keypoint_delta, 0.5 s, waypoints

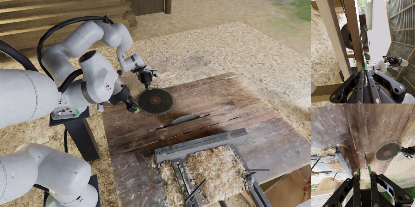R -94 645 590, 40 91 14, -33 0 94, 30. L -42 897 1006, 34 0 -94, 0 -100 0, 4. Camera 899, 0 72 69, 100 0 0

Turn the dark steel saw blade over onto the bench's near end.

R441478545520488506523491497 L521292443490638526483623546
